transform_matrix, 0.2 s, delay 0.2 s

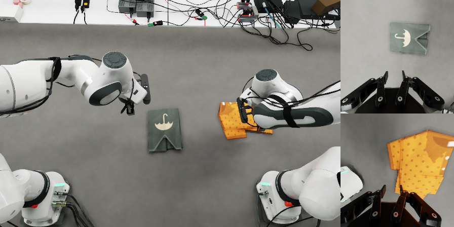R 282 -455 90, -21 -28 -94, 98 -1 -22, 49. L 340 155 164, 0 0 -100, -99 -17 0, 50. Camera -49 4 1023, 39 -3 -92, -1 -100 3
right matrix: -0.056 0.976 -0.210 0.282 0.960 -0.005 -0.281 -0.455 -0.276 -0.218 -0.936 0.090; gripper: 0.049
left matrix: 0.169 -0.986 0.001 0.340 -0.986 -0.169 0.002 0.155 -0.002 -0.001 -1.000 0.164; gripper: 0.050

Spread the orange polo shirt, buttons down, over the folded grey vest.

right matrix: -0.070 0.979 -0.192 0.296 0.946 0.003 -0.325 -0.467 -0.318 -0.204 -0.926 0.090
left gripper: 0.049
